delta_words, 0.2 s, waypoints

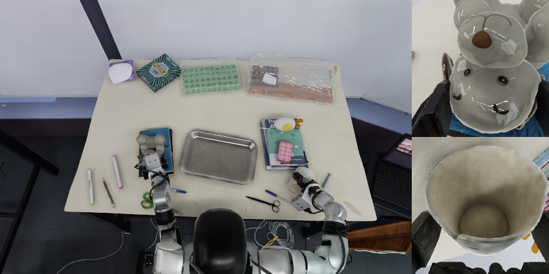R 351 1008 319, -10 76 64, -73 -49 47, 81. L -233 992 403, -33 48 81, 94 6 35, 64. Camera 1052, -2 89 45, 100 2 0

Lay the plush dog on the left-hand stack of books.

R right 1 tipaway 0 L right 4 away 1 cw 1 close 40
